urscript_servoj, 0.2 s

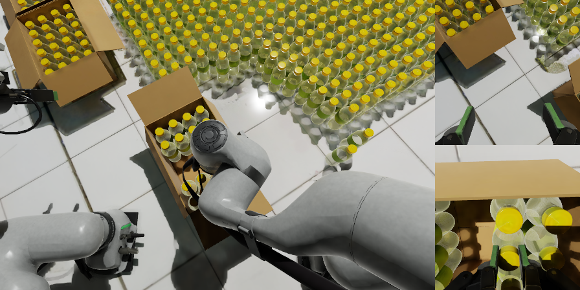R joints 32 -12 31 -150 9 139 117, 201 -13 172, 0 0 -100, -87 -50 0, 30. L joints 5 -63 7 -161 2 127 10, 349 446 403, 48 1 -88, 1 -100 0, 91. Camera 59 -45 929, 28 4 -96, 1 -100 -4
servoj([0.5505, -0.2153, 0.5380, -2.6135, 0.1638, 2.4232, 2.0401]) # right
rq_move(171) # right
servoj([0.0811, -1.0988, 0.1187, -2.8058, 0.0436, 2.2115, 0.1716]) # left
rq_move(0) # left

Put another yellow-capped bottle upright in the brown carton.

servoj([0.5486, -0.2129, 0.5397, -2.6185, 0.1623, 2.4334, 2.0406]) # right
rq_move(243) # right
